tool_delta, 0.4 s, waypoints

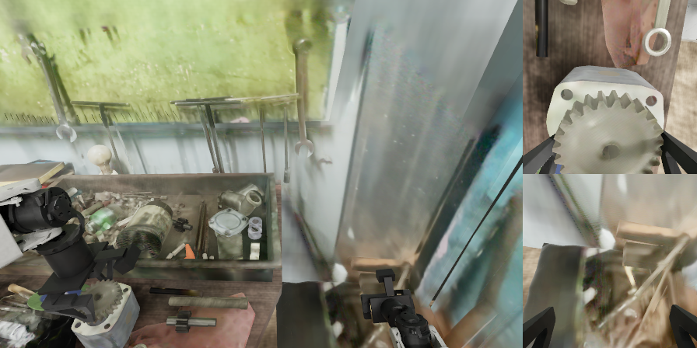R 366 734 457, 10 59 80, 99 -17 1, 89. L -305 466 284, 13 99 -6, 8 -7 -99, 76. Base. Camera 567, 1 54 84, 100 -1 0

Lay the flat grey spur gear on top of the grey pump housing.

R500500500500500500500 L499499508500500500459 B500500500
